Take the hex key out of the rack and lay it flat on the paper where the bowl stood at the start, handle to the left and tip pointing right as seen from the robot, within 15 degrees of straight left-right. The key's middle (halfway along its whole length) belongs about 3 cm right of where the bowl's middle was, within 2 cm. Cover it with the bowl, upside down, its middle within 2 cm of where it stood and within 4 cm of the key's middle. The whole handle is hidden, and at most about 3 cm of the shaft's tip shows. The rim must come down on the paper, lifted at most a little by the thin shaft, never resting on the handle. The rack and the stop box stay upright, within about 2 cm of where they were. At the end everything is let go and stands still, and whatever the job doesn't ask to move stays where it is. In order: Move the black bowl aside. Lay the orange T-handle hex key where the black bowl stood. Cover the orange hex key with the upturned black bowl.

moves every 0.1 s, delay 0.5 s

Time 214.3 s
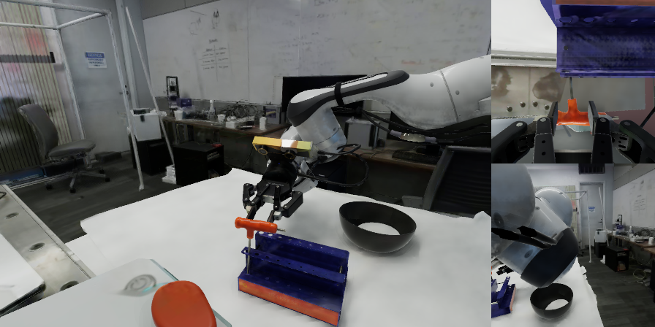C519 R504572362461532414591500458040e620513351

R497495491501503502500
R499493493501503502500
R499492495501503502461
R500492496500503502461
R501492497500502502465
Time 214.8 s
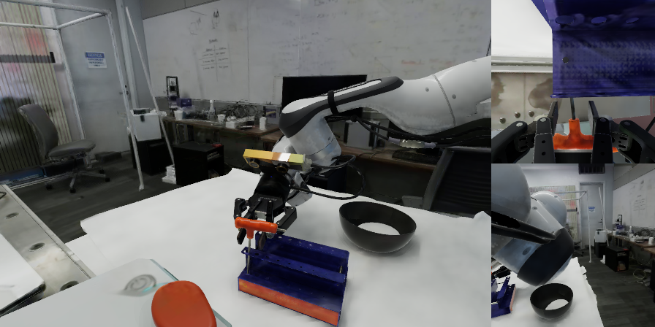C519 R500577355462533414591498459040e618513351

R501492497500502502475
R502493495500502502484
R502494494499501501488
R502493493499501501488
R503492493499501501488
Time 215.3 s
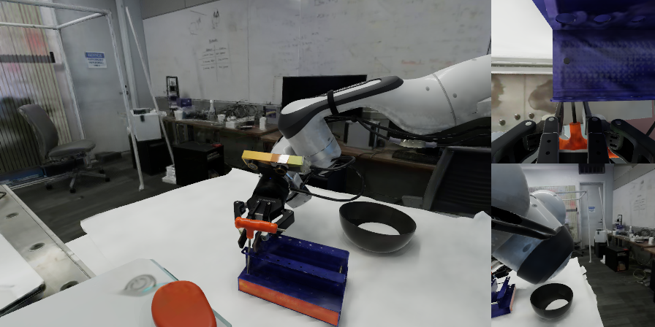C519 R499578354461534414591498458021e619512351

R503486492
R505479491
R504468491
R504460491
R503455491
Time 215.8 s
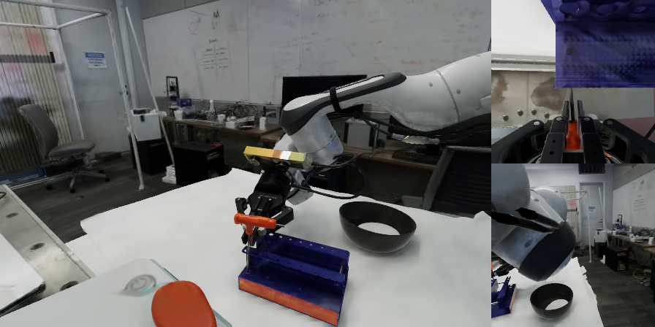C519 R499576355459534415590500457012e620510351

R504453491
R505457490498499497490
R505462490498499497490
R505473490498499497490
R506481490497499497490
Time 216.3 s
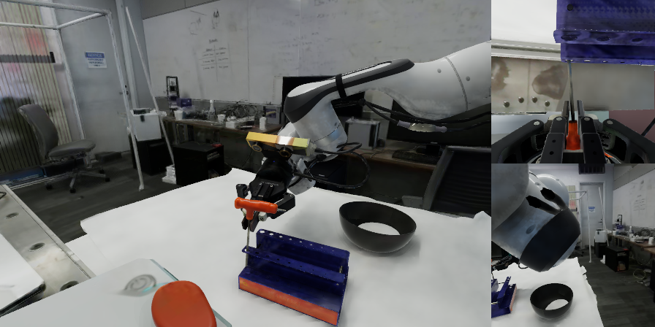C519 R499566355458533416590502456012e622505350

R507490490496498497490
R507494490496498497490
R506497491496499497490
R505497491496499497490
R505497491497499497490
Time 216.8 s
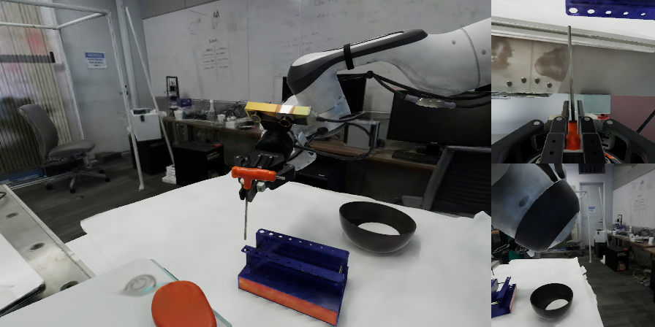C519 R499552356457535417589504455012e624498348

R505497491497499498490
R504497493497499498490
R503497495
R502498498
hold
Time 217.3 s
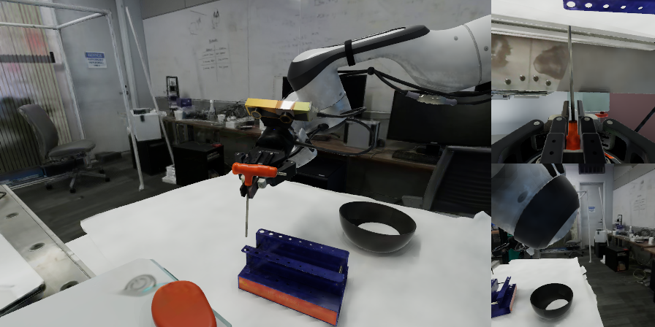C519 R499551355458534416590503456012e624497348

hold
hold
hold
hold
hold
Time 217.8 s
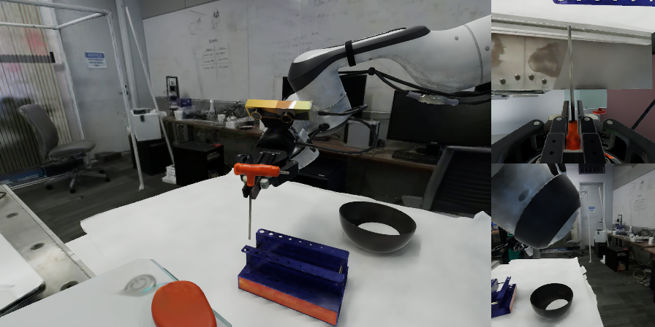C519 R500550353459533415590499457012e625497348

R504502499505501498490
R509503499509503495490
R516504499515504491490
R520506500520506488490
R525509499524506485490
R528513499527506483490
R531515499528506482490
R532516500529506482490
R534517502529507482490
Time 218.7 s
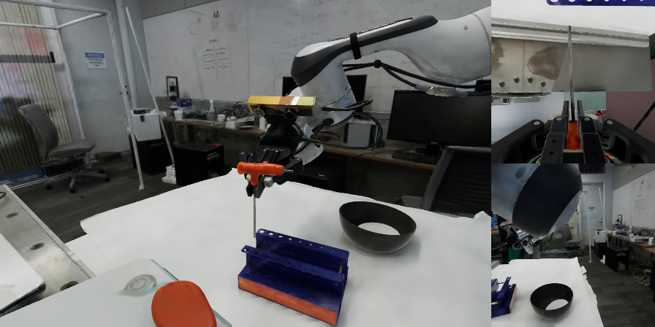C519 R503549353459538417589498455012e627491345

R535517503529507483490
R536519504529506483490
R537520504529506483490
R537522504528505484490
R536522504528505484490
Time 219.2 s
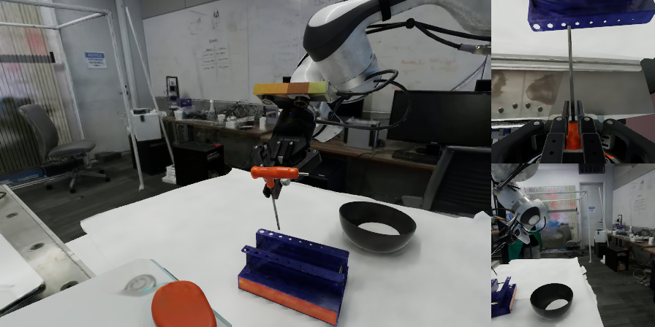C519 R510550351463565433585495448012e631473333

R535522504528505484490
R533520503528505485490
R532519502528504485490
R531517502528503485490
R530516502527503486490
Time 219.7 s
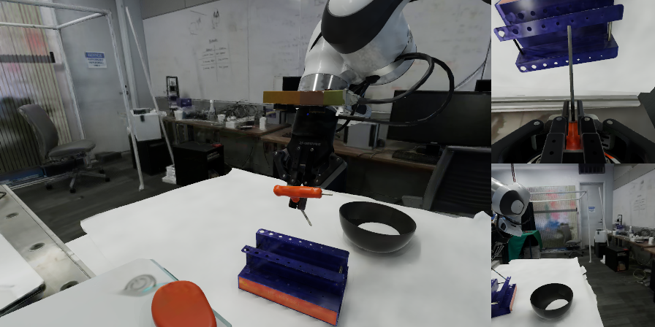C519 R522557350475587458579493439012e633459315

R529516502527503487490
R529516502524502488490
R529517501522501490490
R529518500518499492490
R530519500516498494490
